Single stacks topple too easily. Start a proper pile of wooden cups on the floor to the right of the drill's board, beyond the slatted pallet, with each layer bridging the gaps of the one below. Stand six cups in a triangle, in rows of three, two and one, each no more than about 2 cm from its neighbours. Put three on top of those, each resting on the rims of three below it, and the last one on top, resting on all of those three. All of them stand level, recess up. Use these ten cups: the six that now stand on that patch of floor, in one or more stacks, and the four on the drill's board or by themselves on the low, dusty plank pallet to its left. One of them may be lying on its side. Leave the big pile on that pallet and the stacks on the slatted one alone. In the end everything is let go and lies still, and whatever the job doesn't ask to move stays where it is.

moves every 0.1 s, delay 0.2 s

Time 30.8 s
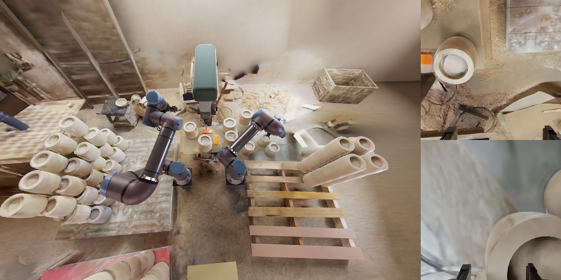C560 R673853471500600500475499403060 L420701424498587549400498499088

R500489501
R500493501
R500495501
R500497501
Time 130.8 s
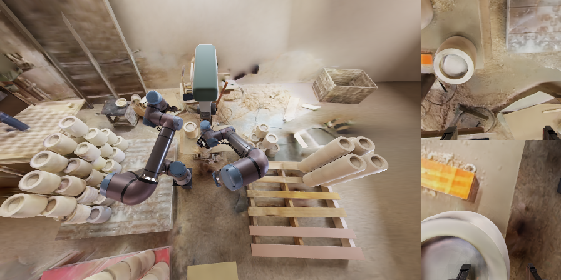C560 R490778391500600500526500403060 L420701424498587549400498499088

hold
R500499500500500500460
R500499501500500500465
R500493501500500500473
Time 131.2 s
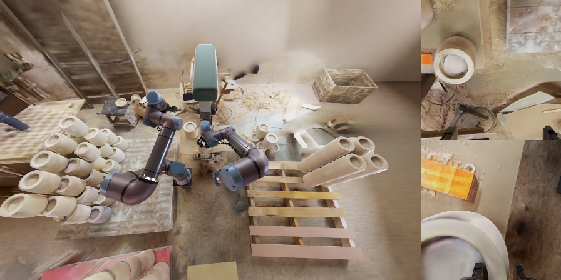C560 R490778391500600500526500403031 L420701424498587549400498499088

R500487501500500500473
R499481501500500500473
R499482501
R500486501
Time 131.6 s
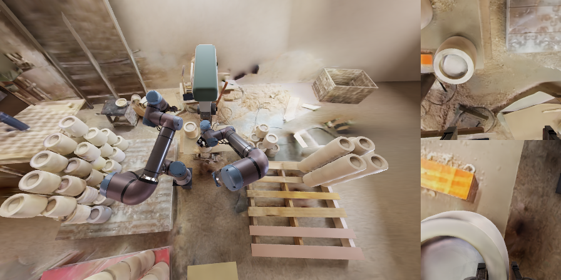C560 R490777391500600500526500404028 L420701424498587549400498499088

R500491501
R500495501
R500498501
hold
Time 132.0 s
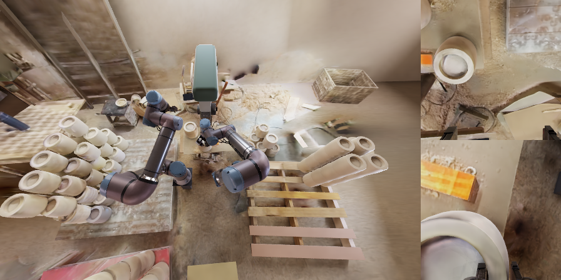C560 R490774391500600500526499404028 L420701424498587549400498499088

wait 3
R504494499
R515481497
R529464491
R541450483
R546445477
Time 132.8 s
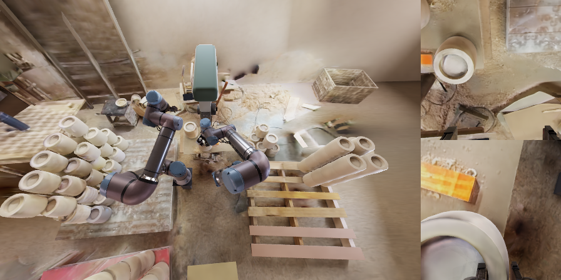C560 R492772391500600500526500404028 L420701424498587549400498499088

R541452477
R529467482
R518480487
R509490493
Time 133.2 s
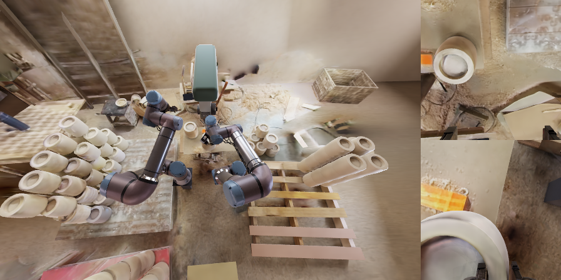C560 R501760387500600500526500404028 L420701424498587549400498499088

R504495496
R502498498
hold
hold
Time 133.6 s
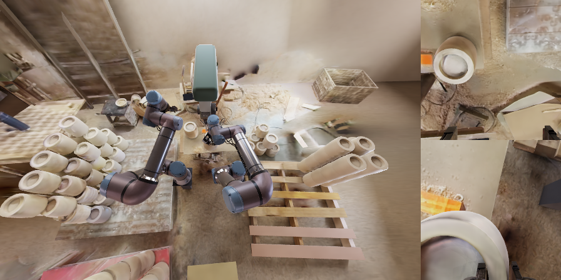C560 R504756385500600500526500404028 L420701424498587549400498499088

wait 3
R502501504500501500490
R509501513500506500490
R520503526500512500490
R535504542500520500490
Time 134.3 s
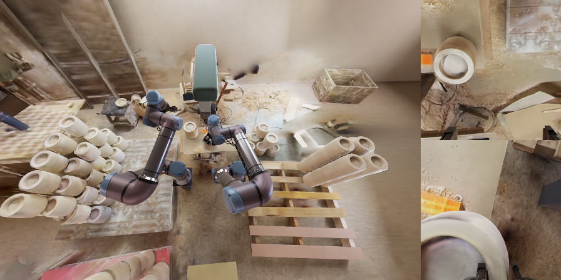C560 R505756384500600500526500403028 L420701424498587549400498499088

R553506555500528500490
R571507565500535500490
R589509570500541500490
R606511569500545500490
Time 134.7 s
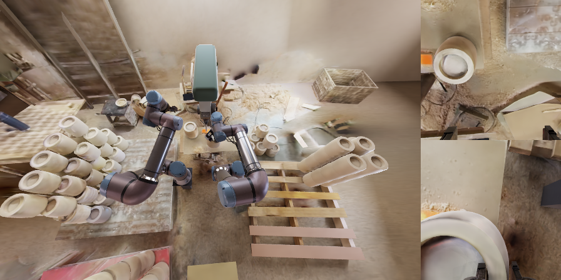C560 R510756391500600500515500401028 L420701424498587549400498499088

R586509551500536500490
R595510545500537500490
R602510536500537500490
R613512530500540500490
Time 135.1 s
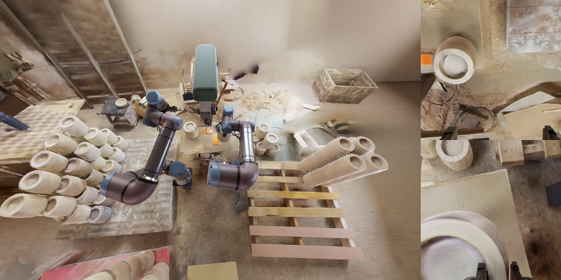C560 R534759409500600499479499402028 L420701424498587549400498499088

R617512523501540500490
R611512514501537500490
R596511506501532500490
R573508501500524500490
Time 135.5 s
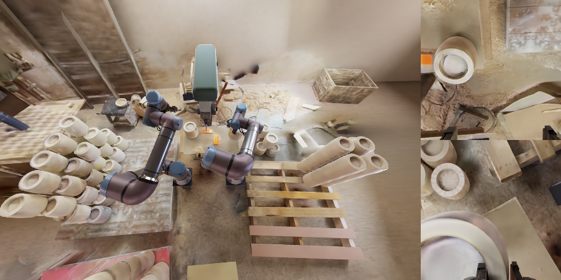C560 R559761416500600499449500414028 L420701424498587549400498499088

R548506499500516500490
R528503499500509500490
R514502500500505500490
R507501500
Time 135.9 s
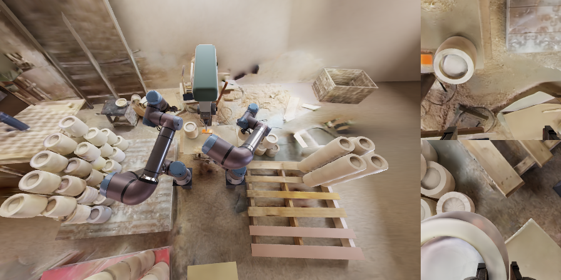C560 R578763417500600500432500427028 L420701424498587549400498499088

R503501501
hold
hold
hold
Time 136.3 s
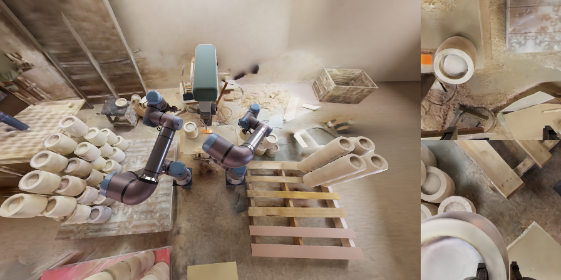C560 R581764417500600500430500429028 L420701424498587549400498499088

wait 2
R503503502
R513513509
R528528518
R546547528
R561567534
R573586536
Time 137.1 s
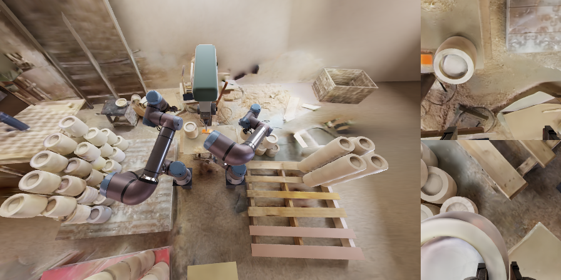C560 R584767419500600500429500429028 L420701424498587549400498499088

R578601532
R561582523
R559588516
R554589509
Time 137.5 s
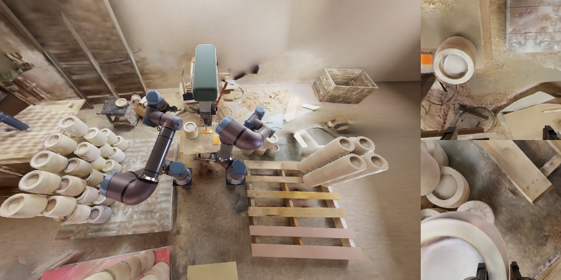C560 R600785428500600500429500429028 L420701424498587549400498499088

R551592504
R544586500
R533569498
R521547497
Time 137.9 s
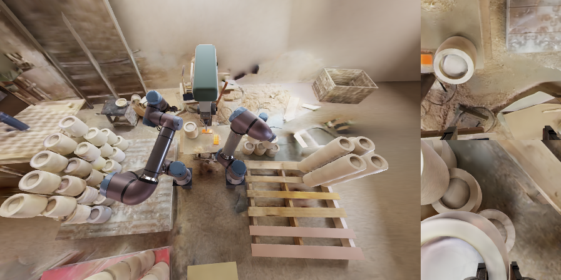C560 R613806431500600500429500429028 L420701424498587549400498499088

R512528498
R506515498
R503507499
R501503499
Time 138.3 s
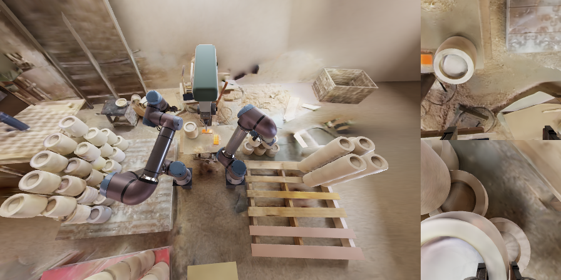C560 R620819430500600500429500429028 L420701424498587549400498499088

hold
hold
hold
hold
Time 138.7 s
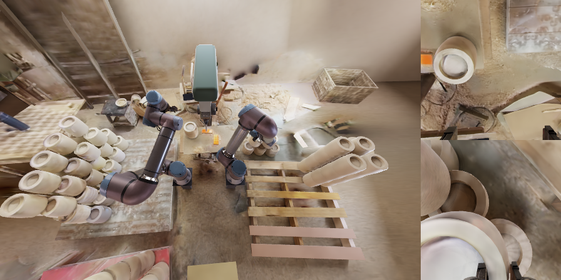C560 R620821430500600500429500429028 L420701424498587549400498499088

R500501500
R501502500
R502502500
R503503500
R504503501
R504503501
R504503501
R504502501
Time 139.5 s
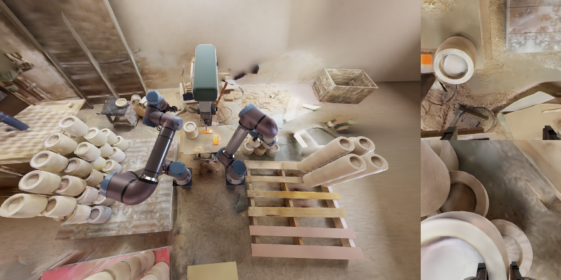C560 R621821430500600500429500429028 L420701424498587549400498499088

R504502501
R504502501
R504502501
R504503501
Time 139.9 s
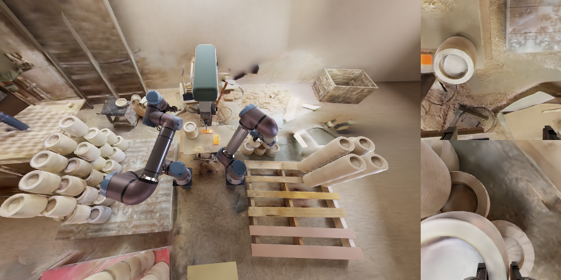C560 R621822430500600500429500429028 L420701424498587549400498499088

R504503501
R504502501
R503502501
R502501501
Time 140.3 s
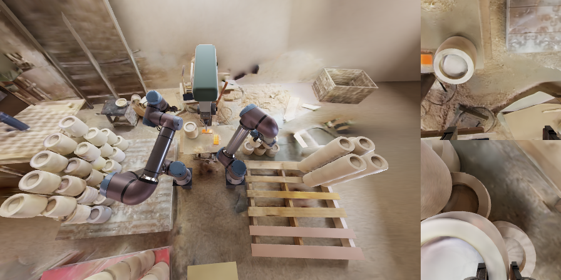C560 R622823430500600500429500429028 L420701424498587549400498499088

hold
hold
hold
R501499500500500500533
R500499500500500500533
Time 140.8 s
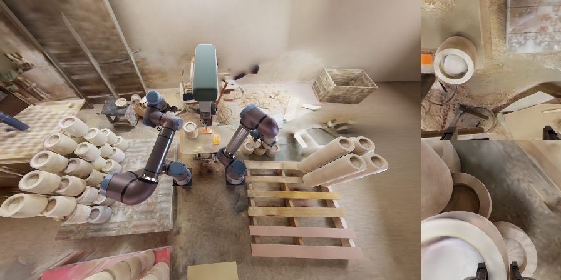C560 R623823430500600500429500429028 L420701424498587549400498499088

R500499500500500500533
R500499500500500500533
R500494500500500500530
R499488499500500500514
